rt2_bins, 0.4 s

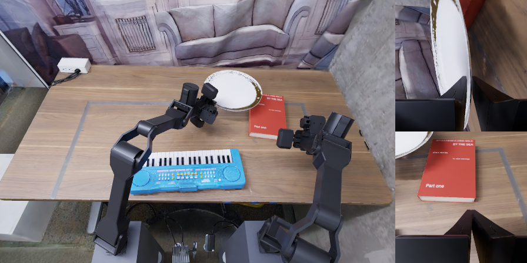R 309 -364 178, 72 -6 -69, -10 -99 -2, 0. L 519 -85 111, 61 -68 -41, -28 30 -91, 3. Camera -114 10 822, 56 -3 -83, -1 -100 3

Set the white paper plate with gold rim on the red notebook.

0 128 128 128 128 128 128 253 109 58 121 132 132 97 255
